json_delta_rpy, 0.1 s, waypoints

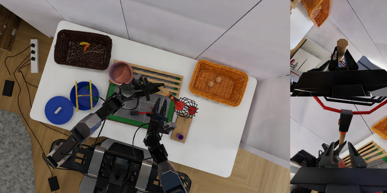R 431 -109 295, 100 -1 4, 2 -68 -73, 44. L 501 -90 267, 45 -88 -13, 65 23 72, 19. Camera 395 -37 1415, 3 1 -100, 27 -96 0

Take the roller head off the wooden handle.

{"right": {"position": {"x": -38.1, "y": -40.2, "z": 0.4}, "rotation": {"roll": -6.5, "pitch": 12.6, "yaw": 14.8}, "grip": 0.45}, "left": {"position": {"x": -4.7, "y": 10.8, "z": 8.0}, "rotation": {"roll": -0.5, "pitch": -0.7, "yaw": -0.2}, "grip": 0.00}}
